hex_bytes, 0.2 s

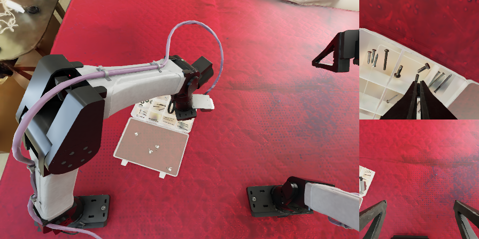R 351 243 247, -3 88 48, 100 -1 7, 90. L 34 522 248, 11 99 3, 17 2 -98, 4. Camera 562, 2 92 40, 100 -2 0

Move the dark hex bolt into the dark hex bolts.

8008008008008008000007DD80385E8077FE7F4FFF
